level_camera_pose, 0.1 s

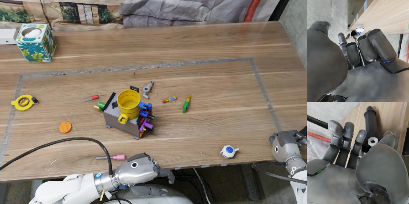R 489 835 372, 53 78 33, -53 0 85, 72, tips -64 122 240, -63 212 239, -92 134 186, -105 129 163, -107 127 139. L 45 811 215, 63 77 -4, 55 -41 73, 22, tips -70 145 218, -69 178 218, -36 153 135, -15 153 131, 1 157 123. Camera 876, 0 84 55, 100 0 0
R622709343553578533447500585072t500500500i500500500m500500500r500500500l500500500 L511703304563577496555459573022t500500500i500500500m500500500r500500500l500500500

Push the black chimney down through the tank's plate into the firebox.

R623709344553578534447500585032t496509499i496490499 L511703304563577496555459573023i500499500
